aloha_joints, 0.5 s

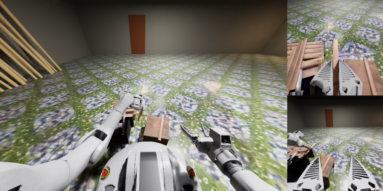R joints -126 4 12 -164 7 -21 7, 334 -277 533, 92 -2 -40, -2 -100 0, 119. L joints 24 8 25 -92 -58 69 48, 644 45 382, 60 -10 -79, -18 -98 -1, 23. Base. Camera 40 24 987, 81 0 -59, 0 -100 0
[0.422, 0.132, 0.440, -1.609, -1.006, 1.204, 0.846, 0.19, -2.192, 0.077, 0.201, -2.856, 0.127, -0.375, 0.120, 0.99, 0.000, 0.000, 0.000]

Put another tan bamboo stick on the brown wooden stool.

[0.505, 0.013, 0.624, -1.593, -0.935, 1.114, 0.884, 0.10, -2.192, 0.077, 0.201, -2.856, 0.127, -0.375, 0.120, 0.99, 0.000, 0.000, 0.000]
